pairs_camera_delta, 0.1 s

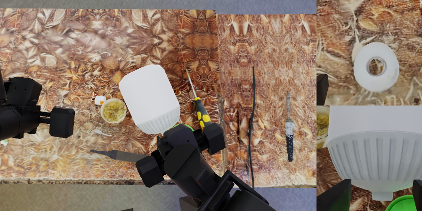R 25 69 526, -34 -44 83, 89 -42 14, 43. L -270 21 562, 7 -9 99, 99 13 -6, 74. Camera 636, 0 -33 -94

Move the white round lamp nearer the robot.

R: position x=+0 y=-2 z=-5 rotation rx=-0.1 ry=+0.0 rz=+0.2 grip=-1 | L: position x=+0 y=+0 z=+0 grip=+1
